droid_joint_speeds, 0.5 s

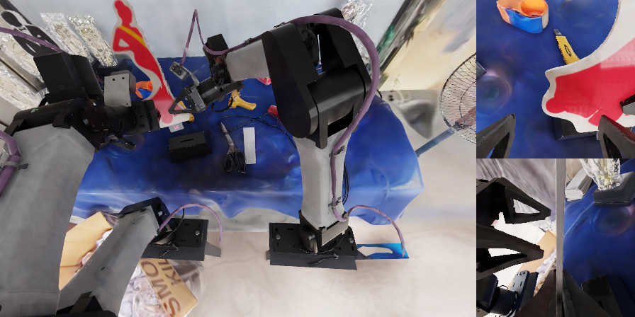R joints 32 118 84 -25 -72 -18, 292 181 183, -37 89 -26, 77 14 -62, 3. L joints 20 47 39 -38 11 6, 255 249 195, 71 6 -70, 14 -99 6, 69. Camera -59 -25 552, 48 6 -87, 5 -100 -4

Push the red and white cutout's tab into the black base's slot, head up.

[0.00, -0.05, -0.10, 0.03, 0.19, -0.45, 1.00, 0.67, -0.05, -0.25, -0.18, 0.84, 0.77, 0.22]
